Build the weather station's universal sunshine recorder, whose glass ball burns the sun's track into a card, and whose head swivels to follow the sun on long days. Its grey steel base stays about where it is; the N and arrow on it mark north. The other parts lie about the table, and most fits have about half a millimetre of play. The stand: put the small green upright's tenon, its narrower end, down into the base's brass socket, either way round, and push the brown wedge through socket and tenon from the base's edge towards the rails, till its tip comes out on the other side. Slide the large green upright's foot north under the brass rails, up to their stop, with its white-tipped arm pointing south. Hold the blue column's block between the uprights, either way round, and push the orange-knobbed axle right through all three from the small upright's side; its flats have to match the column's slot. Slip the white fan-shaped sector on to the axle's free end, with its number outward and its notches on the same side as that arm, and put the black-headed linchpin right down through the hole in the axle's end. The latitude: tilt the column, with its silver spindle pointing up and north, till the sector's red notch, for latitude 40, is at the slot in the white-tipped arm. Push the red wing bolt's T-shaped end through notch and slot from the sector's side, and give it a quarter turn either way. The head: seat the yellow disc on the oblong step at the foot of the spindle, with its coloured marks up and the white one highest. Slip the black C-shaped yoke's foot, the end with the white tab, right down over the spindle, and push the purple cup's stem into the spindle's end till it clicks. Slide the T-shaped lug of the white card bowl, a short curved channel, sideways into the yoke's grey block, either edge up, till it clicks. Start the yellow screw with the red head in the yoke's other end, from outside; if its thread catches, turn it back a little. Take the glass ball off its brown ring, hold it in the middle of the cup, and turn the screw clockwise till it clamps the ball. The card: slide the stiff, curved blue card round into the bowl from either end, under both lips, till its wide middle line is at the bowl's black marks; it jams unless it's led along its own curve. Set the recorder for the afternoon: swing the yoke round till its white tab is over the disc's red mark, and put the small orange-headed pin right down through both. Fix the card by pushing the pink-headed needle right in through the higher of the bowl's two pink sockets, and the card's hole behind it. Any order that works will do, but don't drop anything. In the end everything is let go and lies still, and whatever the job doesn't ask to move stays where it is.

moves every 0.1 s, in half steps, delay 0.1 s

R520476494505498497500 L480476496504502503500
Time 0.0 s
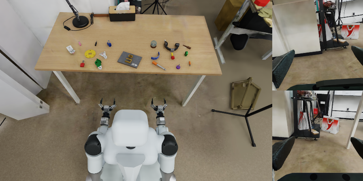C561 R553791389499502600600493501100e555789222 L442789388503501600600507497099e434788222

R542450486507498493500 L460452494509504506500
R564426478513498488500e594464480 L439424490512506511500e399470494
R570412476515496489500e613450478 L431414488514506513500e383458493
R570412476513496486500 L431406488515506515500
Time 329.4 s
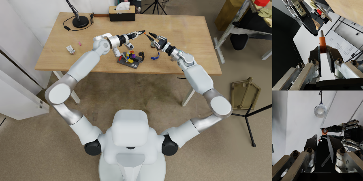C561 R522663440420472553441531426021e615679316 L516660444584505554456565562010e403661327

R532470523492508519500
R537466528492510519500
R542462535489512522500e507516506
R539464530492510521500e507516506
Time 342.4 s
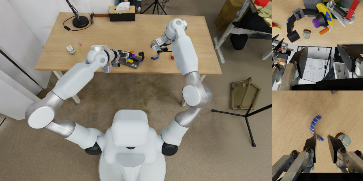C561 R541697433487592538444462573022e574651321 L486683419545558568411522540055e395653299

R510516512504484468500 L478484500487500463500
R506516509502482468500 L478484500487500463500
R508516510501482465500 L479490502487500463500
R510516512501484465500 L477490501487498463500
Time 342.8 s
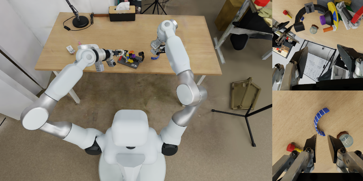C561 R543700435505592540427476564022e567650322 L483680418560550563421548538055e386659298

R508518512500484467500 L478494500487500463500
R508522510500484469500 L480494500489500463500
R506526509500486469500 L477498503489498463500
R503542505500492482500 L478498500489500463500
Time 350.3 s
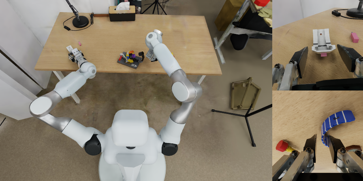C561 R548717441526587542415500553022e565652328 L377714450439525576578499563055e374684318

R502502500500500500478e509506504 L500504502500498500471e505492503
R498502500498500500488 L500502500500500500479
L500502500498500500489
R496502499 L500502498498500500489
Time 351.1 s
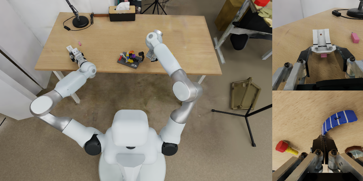C561 R548718441526587541415500553003e566653329 L376714451439525575578499563038e375683318

hold
R498474500502500500498 L506476499500502500490
R496448501506498501498 L513450498500506498490
R489426506518498502498 L539442500503518495490
R482424507528498502498 L560452498506528493490
R485448503522498500498 L552476494505522495490
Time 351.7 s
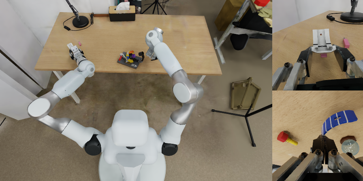C561 R546708442525584548414496551003e566651325 L381707451446526580583498556038e373683314

R485452501522496500498 L556476495505522495490
R481444504528496502498 L568474497504530493490
R484448501524496501498 L558472495504526493490
R484452501524494501498e532496474 L557472493506524493490
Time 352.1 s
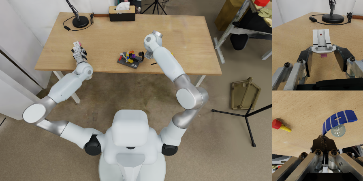C561 R542698443523574563413487548003e568647317 L393703450462526589591493541038e369685308

R483448503529494500498e538500473 L569472494506528493490
R480454500524494501498 L556474495504524493490
R478458500525492499498 L556474495504524493490
R481452504529492500498 L564470495506530493490
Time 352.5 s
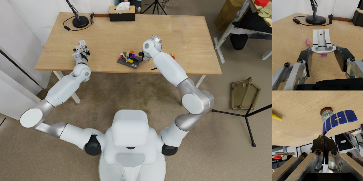C561 R538689444521561576411479541003e573646311 L405699449480525595596487524038e366688304

R485458501523494499498 L557474493505526495490
R484462501523492497498 L553474492506524493490
R481454502527490497498e528504483 L565470493504528493490
R486464499523492499498e527506489 L554472495503524495490
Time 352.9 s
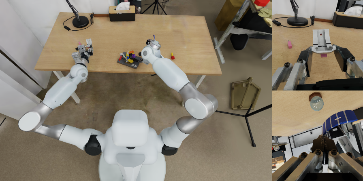C561 R534680445517546587408474531003e575645307 L417695448500523597598482504038e364691302

R484466501523492499498 L552470494506524493490
R479458502527490495498 L558470494506526491490
R485462501523492497498 L550474496504522493490
R487468502522492494498 L550478496503524495490
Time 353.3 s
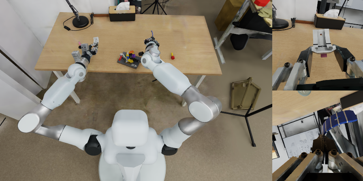C561 R530673445511529595406472520003e579645304 L430690446519520596596477486038e363693301

R485460503526488493498 L560474496504528493490
R487468502522490494498 L547476497504522493490
R489470502522492494498 L549476498504522493490
R483462503524488493498 L562474496504528493490
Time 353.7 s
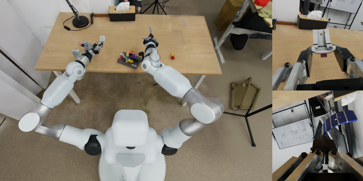C561 R527666446505513599404474508003e580646302 L441685445537517591591473468038e364693302

R487470502520490494498 L552476496503524495490
R491470502520490492498 L547476497503522495490
R483466503525488489498 L558472495506528493490
R491472502520492492498 L551476498505524495490
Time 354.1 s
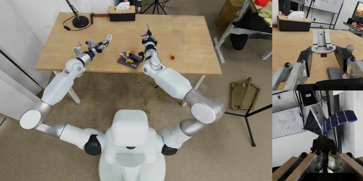C561 R522659447497497600402480496003e581646302 L454681443555512583582470451038e365691305

R489478504518490491498 L547478499503522495490
R485470503523486488498 L560474496504526493490
R491478504518490491498 L549476498504522493490
R491478504518492489498 L547478499504522493490
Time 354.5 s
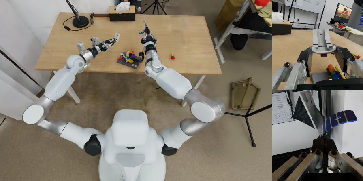C561 R518654447487483598402489485003e582647303 L465676442569508572570468436038e368689311

R483470503521488486498e518514520 L558472497504528493490
R489480504517490489498e524518521 L549478498503524495490
R491476506518488489498 L544472503503522495490
R481468504522486484498 L553466503504524493490
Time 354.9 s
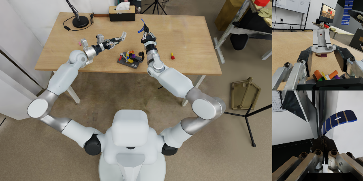C561 R515649447477472593403501476003e584649306 L477672440582503558555466424038e373687318

R495478505517492487498 L544472503503518495490
R493476505517490485498e524520521 L518464514501508496490
R481472504523486478498e531528529 L508448522500504498490
R486470507523486478498 L505458513
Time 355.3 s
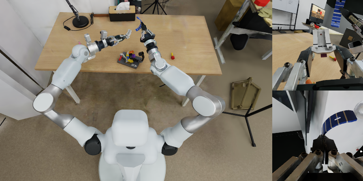C561 R510645448464463586407517468003e586651310 L484666441587500549546466418038e378684324

R480468506523484476498 L499480506
R484470507524486474498e521524527 L496494501e505488495
R486474509522488472498e525530529 L498494500e505486495
R486472507520486473498 L500494500
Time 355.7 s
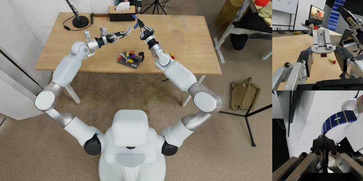C561 R504641448446459574417541462003e589655315 L484663443588500548545466418038e380682326

R484468507520488473498 L500494498
R484472507518490471498
R480480506517490467498e509522526
R484478507517490467498e512526529
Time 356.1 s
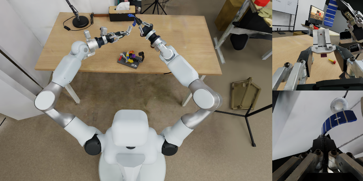C561 R498638449431465563433563461003e589657319 L484663443588499548545466417038e381681326

R488474508514490470498
R484474507515492468498
R480478506515492466498 Le507488497
R482482507513494466498e482508527 Le507486497
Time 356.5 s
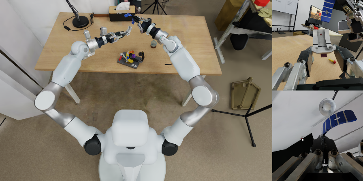C561 R494637450420477555451578462003e589659323 L484663443588499548545466417038e381681325

R482484507513494466498e480510529
R483482505511494466498
R480486506510496463498
R482486507509498465498
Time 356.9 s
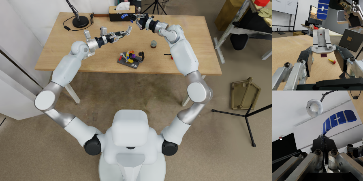C561 R488637450413499549480592466003e581659329 L485662442588499548545466417038e381680325

R482490507507500465498
R482492507508500463498e445504532
R482492507508500463498e437510538
R487496503505500475498
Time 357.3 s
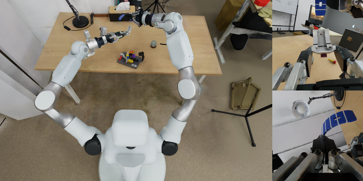C561 R483638451415522548507595469003e570658334 L484663443588499548545466417038e381679325

R492502498506502483498
R498508498502500488498 Le507488497
R501510494501500494498 Le507488497
R501508496
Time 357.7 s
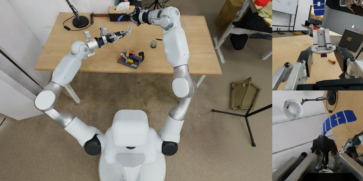C561 R481640451418531548519594471003e564658336 L484662443588499548545466417038e382679325

R505512495e527504497
R505510495e527508499
R500506490
R499508494
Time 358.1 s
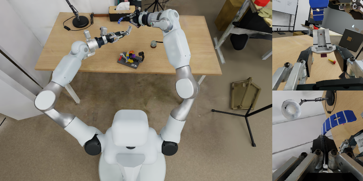C561 R481643450418531549519594471003e568659335 L484662442588499548545466417038e382678324

R503500496
R506496499
R508494502
R508494502
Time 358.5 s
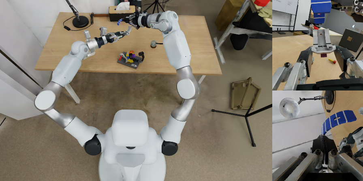C561 R480644449418531548519594471003e569658334 L484663443588499548545466417038e382678324

R507494504
R507494504
R506496501
hold
hold
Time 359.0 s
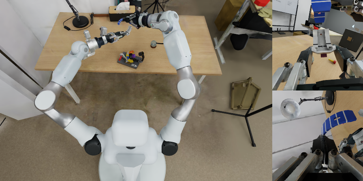C561 R481644449418531549519594471003e570658334 L484662443588499548545466417038e382678324

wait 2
R500506498
R501512494497504504498
R503510496495504505498
R503506496495502505498
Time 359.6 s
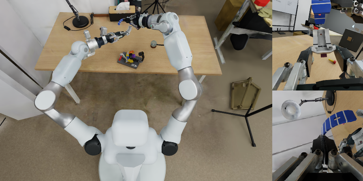C561 R482644449419530550517594470003e572658333 L484662443588499548545466417038e382678324

R502502500496502507498e520510502
R502500500496502507498e524512503
R498500498494502509498
R498502498494502507498
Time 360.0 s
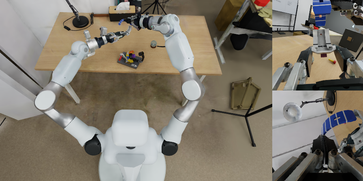C561 R483645449418528551512594467003e575659333 L484662443588499548545466417038e382678324

R502502500494504511498
R504498501493506515498
R502502498493504515498
R500502498493504515498
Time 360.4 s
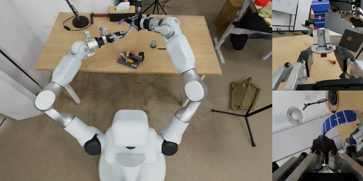C561 R484645450418523553502593463003e579660332 L484662443588499548545466417038e382678324

R502502498491506516498
R502502498491506516498
R503502496491504514498
R500506498491504514498
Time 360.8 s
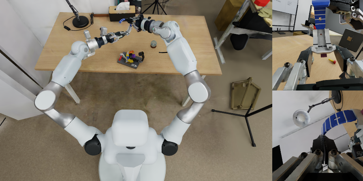C561 R485644450418516556489590458003e583661330 L484663443588499548545466417038e382678324

R500508498491504514498
R498510498491504514498
R499512496489504512498
R497514495489504512498
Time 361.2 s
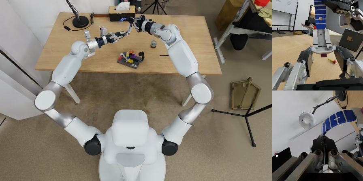C561 R487644451420510559477586454003e587662329 L485663442588500548545466417038e382678324

R495514495493500507498 L500496502
R491514494 L498496502
R493510496
R496506499
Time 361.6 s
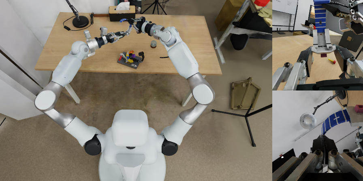C561 R486645451420509559473583451003e588663329 L485662442588499548545466417038e382678324

R498506500
R498506500
R498504500
hold
hold
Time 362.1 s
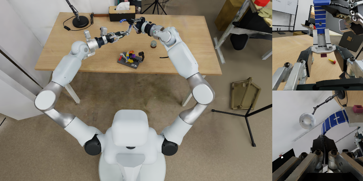C561 R486645450419509559474583451003e589663329 L485662443588499548545466417038e382678324

hold
R504504503494506511498
R507508504486512520498
R508512500483512525498
R508510500485510525498
R510510500487510526498
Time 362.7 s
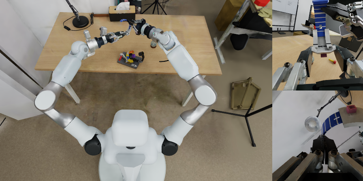C561 R487646451423503564458573446003e592664328 L484663443588499548545466418038e382678324

R508510500486510528498
R509512498484510527498
R509512498485510525498
R506510499485512525498
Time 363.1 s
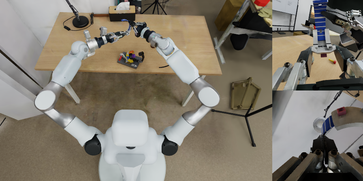C561 R489648452429496570441557443003e596668327 L484662443588499548545466418038e382678324

R506512499484512527498
R505512497486510528498
R505514497487510526498
R501510496491504514498
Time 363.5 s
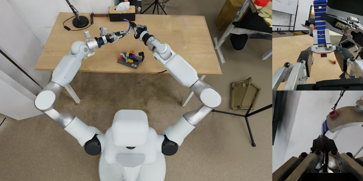C561 R491649452437490577426537444003e599670328 L484662443588499548545466418038e382678324

R499506496
hold
hold
hold
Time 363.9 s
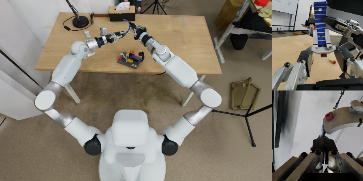C561 R491650451438489577424533444003e600671328 L484662443588499548545466417038e382678324

L502500500504496509490
L502500500507492518490
L500498500509486526490
L500500502512482533490
R496500499 L502502500511482535490
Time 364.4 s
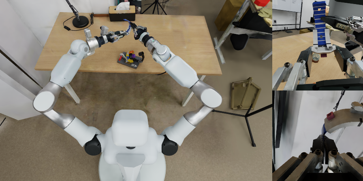C561 R492650452438489578424533444003e600671328 L484662443583508555555477420038e383674321

R495500497 L504506501509484535490
R493500496 L506508499508486530490
R493500494 L506508499509488528490e530456473
R491500494 L507510497505494517490e522468482
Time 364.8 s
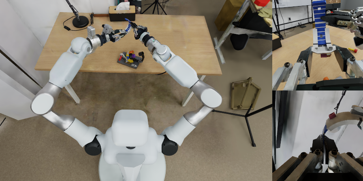C561 R493651452438489578424533444004e600671328 L483661443573521565567496426038e386667317

R491500494 L507508497501498506490
R491500494 L509510498
R491498494 L509510498
R489498494 L507508497
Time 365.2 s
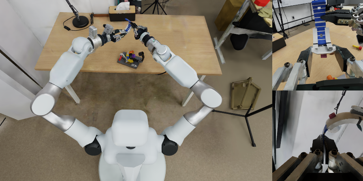C561 R493651452438489578424532444004e600671328 L483661444570523567569500428038e389664314

R489498494 L507508497
R491498494 L507508497
R491498494 L507508497
R491498494 L507508497
R491498494 L507508497
R491498494 L507508497
R491498494 L507508497
R491498494 L507508497
R489498494500498500518 L507508497
R489498496502498498518 L507508497
R491498496502498498514 L507506497
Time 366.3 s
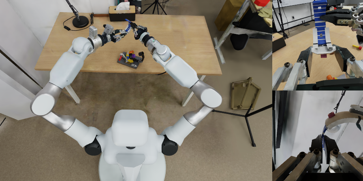C561 R492651452438490578424533444012e600671328 L484662443571523567569500427038e389664314

R502496500
R518498483501502496500
R531498466504502493500
R523494468508504481500 L495500503
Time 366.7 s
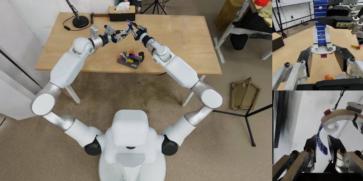C561 R492651449437490577425535444021e601670326 L485663443571524566568500427038e389664315

R509496484510506471500 L493498507
R502490490513508466500 L493498505
R502488490513508466500 L493498505
R511486494513510466500
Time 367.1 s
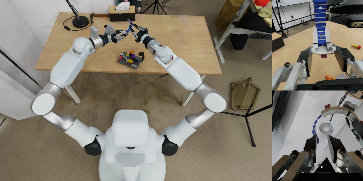C561 R493650444438497579433554449022e601666320 L485663443571524566568500427038e389664315

R515484497513510468500
R511484496513508468500
R513484497513508466500
R513484497513510466500
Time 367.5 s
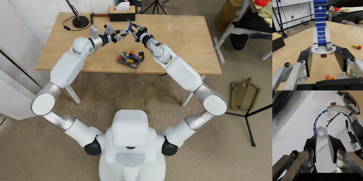C561 R493648442442505581447573458022e597660315 L484662443571524567568500427038e389664315

R513482497513510468500
R508484500513510468500
R509484506512510470500
R503490515508506483495
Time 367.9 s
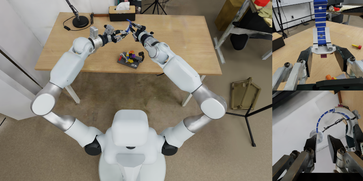C561 R493646440449511585464587467022e592654311 L484662443571524567568500427038e389664315

R504494521503504495495
R505498524
R502498521
R504498521
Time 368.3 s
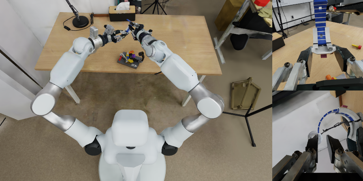C561 R492645443450512586469590469017e588652311 L484662443571524567568500427038e389664315

R502498521502502498500
R502496521
R505496515
R510496510
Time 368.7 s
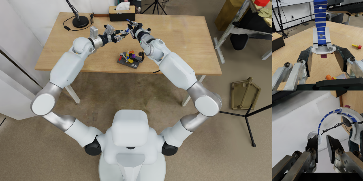C561 R490646445450512586470590470017e586652313 L484662443571524567568500427038e389664315

R513496509
R511496508
R507498506
R505498503
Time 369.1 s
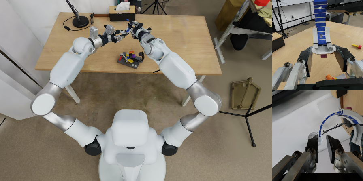C561 R491645446451512586470590470017e586652313 L484662443571524567568500427038e389664315

R504498501
hold
hold
hold
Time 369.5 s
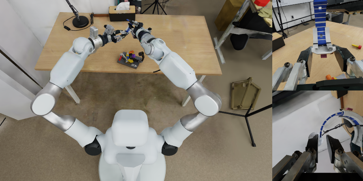C561 R491645446451512586469590470017e586652313 L484662443571524567568500427038e389664315

hold
R496498507
R493498513
R489500514502498498500
R487500512
R489502512
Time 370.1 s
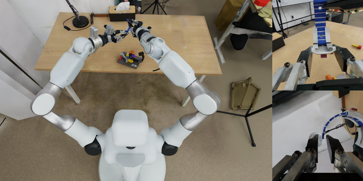C561 R491644448451511586469591471017e584652315 L484662443571524567568500427038e389664315

R487502512
R490502508
R493502505500498500483
R494502501500498500483
